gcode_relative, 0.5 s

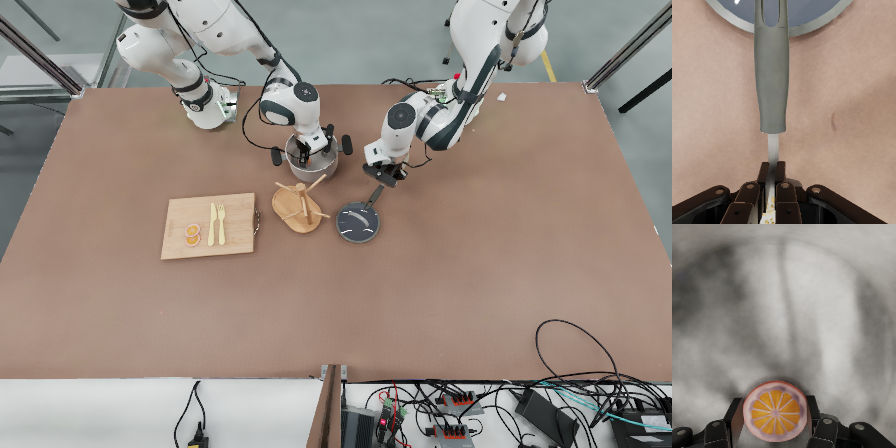R 216 -113 16, -2 -13 -99, 99 -12 0, 55. L 321 207 58, -8 7 -99, -56 -83 -1, 9. Camera 828 27 939, -34 -2 -94, 0 100 -2

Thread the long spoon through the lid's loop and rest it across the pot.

T1 G91 G1 X0.5 Y0.3 Z-0.5 A0.0 B0.0 C0.0 S14.5
T2 G91 G1 X0.0 Y0.0 Z0.0 A0.0 B0.0 C0.0 S0.0
